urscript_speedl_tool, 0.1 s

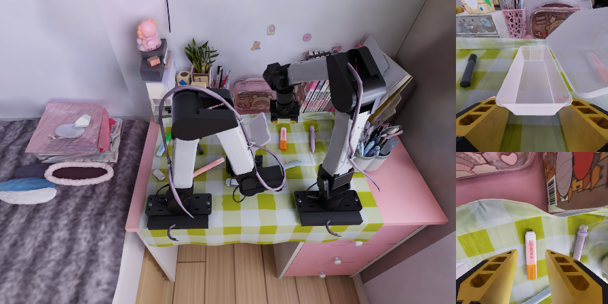R 212 681 707, 18 96 20, 97 -15 -17, 39. L 51 708 556, -5 40 92, 100 1 5, 65. Camera 743, 0 77 63, 100 0 0

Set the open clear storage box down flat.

speedl(in_tool([0.000, 0.000, 0.000, 0.00, 0.00, 0.00]), a=5) # right
rq_move(151) # right
speedl(in_tool([0.004, -0.005, 0.000, 0.03, 0.00, 0.00]), a=5) # left
rq_move(190) # left
